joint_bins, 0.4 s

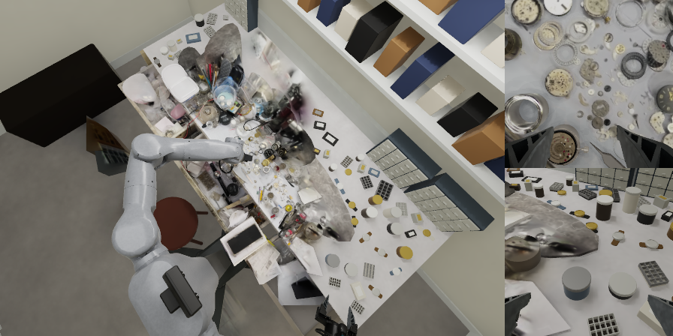R joints -13 21 -19 -112 69 -1 17, 371 -393 204, 78 32 -54, 40 -92 4, 82. L joints 18 -30 8 -87 -152 13 62, 442 336 60, 16 13 -98, 65 -76 0, 45. Camera 262 -3 1187, 17 22 -96, 79 -61 0

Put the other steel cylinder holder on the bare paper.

128 128 128 128 128 128 128 254 125 97 127 147 127 133 134 139
